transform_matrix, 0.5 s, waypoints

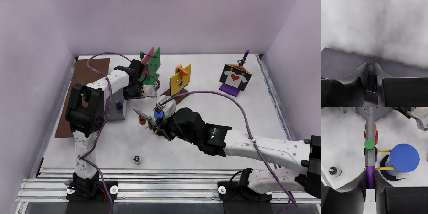R 203 33 175, 54 72 -43, 80 -60 1, 13. L 440 192 39, 27 1 -96, -96 -6 -27, 12. Camera -133 7 827, 54 2 -84, 1 -100 -3
right matrix: 0.244 0.803 0.544 0.203 0.351 -0.596 0.722 0.033 0.904 0.014 -0.427 0.175; gripper: 0.013
left matrix: 0.059 -0.960 0.274 0.440 -0.998 -0.057 0.013 0.192 0.004 -0.274 -0.962 0.039; gripper: 0.012

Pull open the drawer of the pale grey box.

right matrix: 0.242 0.803 0.545 0.202 0.349 -0.596 0.724 0.033 0.906 0.015 -0.424 0.175; gripper: 0.000
left matrix: 0.056 -0.960 0.275 0.440 -0.998 -0.055 0.011 0.183 0.005 -0.275 -0.961 0.042; gripper: 0.000
